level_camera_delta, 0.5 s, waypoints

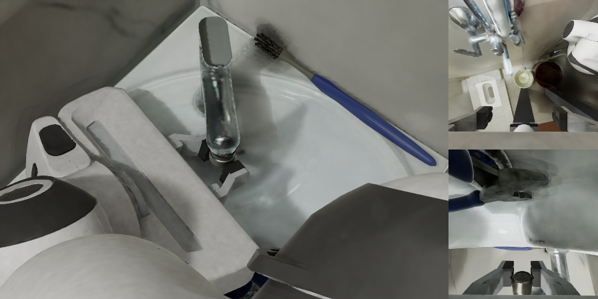R 5 759 465, 77 26 58, -60 0 80, 21. L -216 456 -27, -1 100 -2, 79 2 61, 78. Camera 771, 1 85 53, 100 -1 0

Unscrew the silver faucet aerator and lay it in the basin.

R504507482472476517496 L500500500
